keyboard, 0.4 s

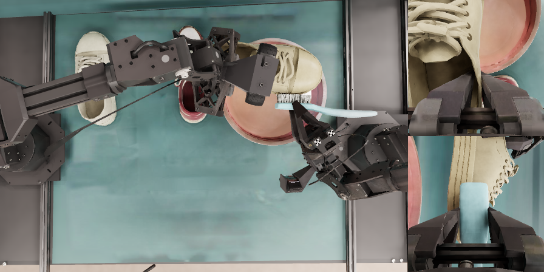R 194 638 80, -58 -7 81, -4 -99 -11, 31. L 60 613 136, 44 90 4, -21 15 -97, 3. Camera 854, 0 100 3, 100 0 0

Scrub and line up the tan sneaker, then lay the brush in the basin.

R> d5 f2 s15 x31 L> x3
